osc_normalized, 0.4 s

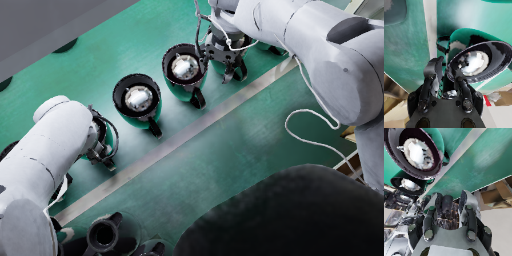R 495 -182 264, -13 21 -97, -68 -73 -7, 49. L 478 164 174, 6 0 -100, 96 29 6, 17. Camera 184 38 1045, 26 -13 -96, -45 -89 0

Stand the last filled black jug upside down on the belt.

[0.000, 0.000, 0.000, 0.000, 0.000, 0.000, 0.18, -0.004, 0.008, 0.277, 0.006, 0.002, 0.003, 0.64]
